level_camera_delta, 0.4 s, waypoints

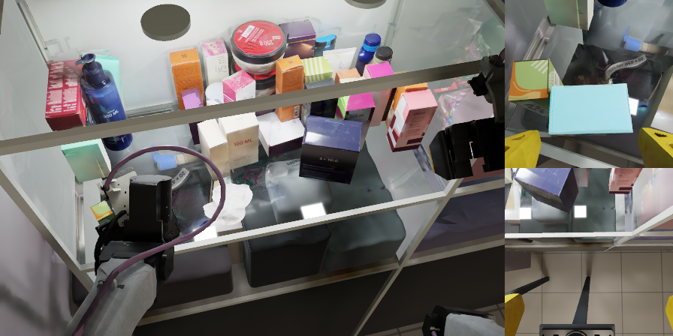R 298 508 369, -10 88 47, 98 0 20, 94. L -201 726 384, -36 69 63, 86 -1 50, 66. Camera 820, 0 83 56, 100 0 0

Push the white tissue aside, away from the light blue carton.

R500500500 L542482496507495491528
